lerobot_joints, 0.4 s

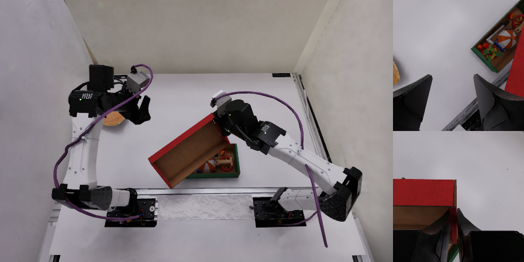R joints 47 71 68 -28 12 0, 276 -57 234, 71 47 -52, 60 -79 11, 9. L joints -4 77 100 -74 29 29, 278 223 302, 51 -51 -69, -68 -73 3, 66. Camera -181 18 937, 51 1 -86, 0 -100 -1
{"right_j1.pos": 46.7, "right_j2.pos": 71.4, "right_j3.pos": 68.0, "right_j4.pos": -28.5, "right_j5.pos": 11.6, "right_j6.pos": 0.0, "right_grip.pos": 10, "left_j1.pos": -3.8, "left_j2.pos": 77.3, "left_j3.pos": 99.6, "left_j4.pos": -74.5, "left_j5.pos": 28.9, "left_j6.pos": 28.9, "left_grip.pos": 75}

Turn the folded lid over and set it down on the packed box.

{"right_j1.pos": 41.5, "right_j2.pos": 77.5, "right_j3.pos": 63.3, "right_j4.pos": 1.8, "right_j5.pos": 1.6, "right_j6.pos": -14.3, "right_grip.pos": 0, "left_j1.pos": -3.8, "left_j2.pos": 77.3, "left_j3.pos": 99.6, "left_j4.pos": -74.5, "left_j5.pos": 28.9, "left_j6.pos": 28.9, "left_grip.pos": 76}
